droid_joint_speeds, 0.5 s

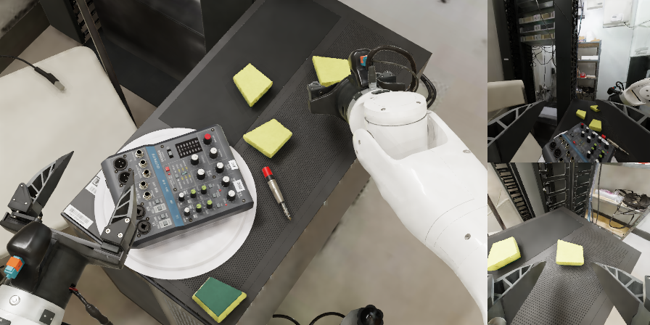R joints -64 -68 62 -59 38 26 -13, 613 -257 50, 76 -3 -65, -2 -100 2, 76. L joints 110 -92 -101 -110 -5 2 -42, 436 123 250, 85 -52 0, -52 -85 6, 79. Camera 111 16 902, 42 -9 -90, -21 -98 0

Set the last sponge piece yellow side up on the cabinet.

[-0.03, 0.01, 0.01, -0.04, 0.00, 0.00, 0.00, 0.03, 0.00, 0.00, 0.00, 0.00, 0.00, 0.00, 0.00, 0.00]
